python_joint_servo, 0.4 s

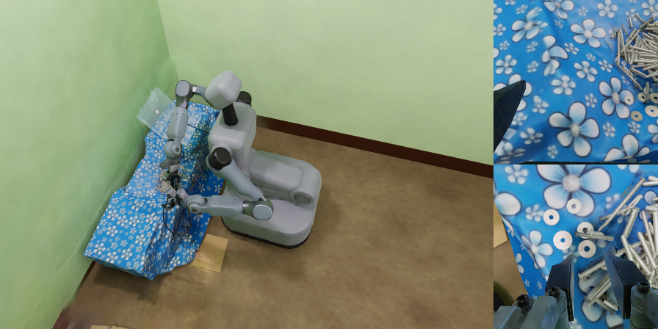R joints -149 -92 92 93 123 -38 20, 319 216 33, -3 34 -94, 93 -33 -15, 27. L joints 121 -71 -73 -136 -25 29 32, 303 335 119, 79 -21 -57, -28 -96 -3, 101. Camera -427 1140 1839, 17 -56 -81, -96 -29 0
right.servo_j([-2.599, -1.598, 1.606, 1.629, 2.143, -0.657, 0.351])
right.gripper.move(0.027)
left.servo_j([2.111, -1.246, -1.268, -2.373, -0.435, 0.498, 0.566])
left.gripper.move(0.101)

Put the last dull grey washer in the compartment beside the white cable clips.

right.servo_j([-2.648, -1.598, 1.616, 1.608, 2.110, -0.666, 0.361])
right.gripper.move(0.026)
